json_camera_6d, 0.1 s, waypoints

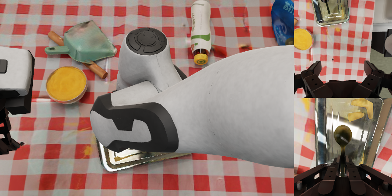R -41 54 815, -12 46 88, 34 85 -40, 9. L -241 44 580, 3 43 90, 8 90 -43, 85. Camera 855, 0 -42 -91
{"right": {"position": [-0.041, 0.054, 0.815], "rotation": [0.934, -0.246, 0.259, 0.335, 0.853, -0.400], "gripper": 0.009}, "left": {"position": [-0.241, 0.044, 0.580], "rotation": [0.996, -0.085, 0.012, 0.082, 0.898, -0.432], "gripper": 0.085}}

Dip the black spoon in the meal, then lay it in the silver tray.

{"right": {"position": [-0.021, 0.068, 0.822], "rotation": [0.945, -0.260, 0.197, 0.319, 0.860, -0.398], "gripper": 0.000}, "left": {"position": [-0.241, 0.044, 0.580], "rotation": [0.996, -0.085, 0.012, 0.082, 0.898, -0.432], "gripper": 0.085}}
